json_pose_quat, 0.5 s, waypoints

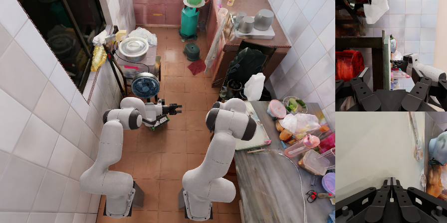R 543 -595 48, 10 -72 -68, 6 -68 73, 1. L 624 -145 39, 9 -100 0, 0 0 100, 75. Camera -131 -38 1259, 51 0 -86, 3 -100 2
{"right": {"position": [0.543, -0.595, 0.048], "rotation": [0.396, 0.916, 0.047, 0.032], "gripper": 0.001}, "left": {"position": [0.624, -0.145, 0.039], "rotation": [0.706, 0.707, 0.033, 0.033], "gripper": 0.075}}

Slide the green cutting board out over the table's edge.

{"right": {"position": [0.528, -0.574, 0.025], "rotation": [0.376, 0.925, 0.045, 0.024]}, "left": {"rotation": [0.705, 0.708, 0.031, 0.030]}}
